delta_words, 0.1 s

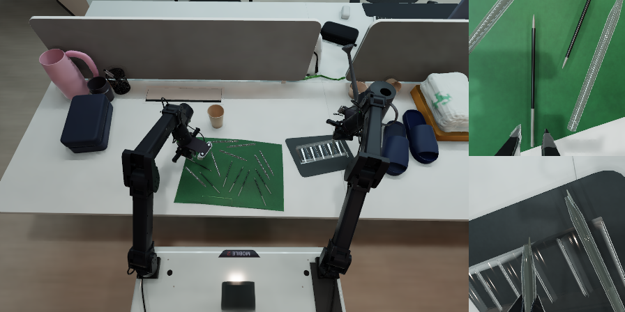R 410 875 584, -26 96 12, 93 28 -25, 8. L -173 901 513, 17 98 -13, -48 -3 -88, 17. Camera 958, 0 87 49, 100 0 0

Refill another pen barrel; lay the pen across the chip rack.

R right 10 down 9 away 5 tipaway 3 ccw 8 tipright 8 close 8 L up 3 tipaway 1 open 1
